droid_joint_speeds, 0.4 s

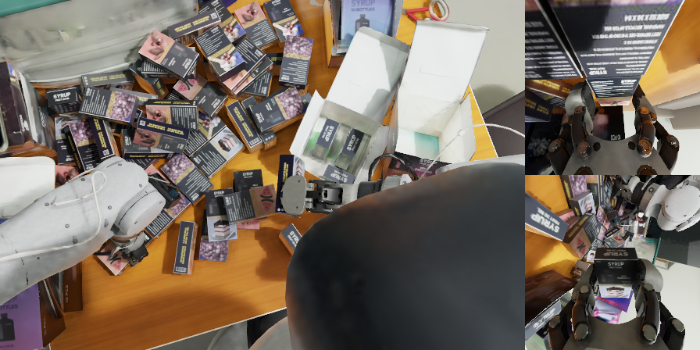R joints -9 -28 -30 -128 -127 3 9, 287 -7 173, 32 86 -39, 10 39 92, 56. L joints -1 -47 36 -97 12 0 -68, 299 306 19, -18 29 -94, -85 -52 0, 56. Camera 165 76 1022, 20 -5 -98, -26 -97 0

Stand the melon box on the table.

[-0.64, 0.17, -0.13, 0.15, 0.74, 1.23, -0.34, 0.59, -0.01, 0.00, 0.01, 0.00, -0.01, 0.00, 0.01, 0.59]
